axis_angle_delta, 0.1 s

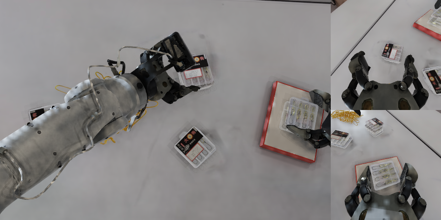R 375 -229 64, 61 68 -41, 78 -60 16, 87. L 470 37 86, 53 -73 -42, -84 -52 -16, 102. Camera 152 200 883, 26 -15 -95, -4 -99 14

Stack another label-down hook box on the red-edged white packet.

right position: -0.2 0.1 -1.4; rotation: -0.26 0.72 0.65 0.4; gripper: 6.4
left position: 0.7 -1.8 -0.1; rotation: -0.18 -0.97 -0.17 0.1
